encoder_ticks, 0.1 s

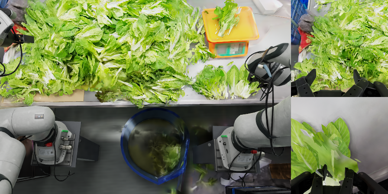R joints -4 9 -17 -161 13 164 -5, 317 -612 19, -7 5 -100, -49 -87 -1, 43. L joints 8 -63 4 -164 -2 127 12, 344 527 379, 45 -1 -89, -2 -100 1, 89. Camera -152 -13 1193, 31 1 -95, 3 -100 0
2003,2146,1853,220,2195,3908,1991,43,2136,1327,2092,185,2022,3488,2180,89

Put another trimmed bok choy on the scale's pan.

2003,2173,1862,240,2204,3911,1986,41,2136,1327,2092,185,2022,3488,2180,89
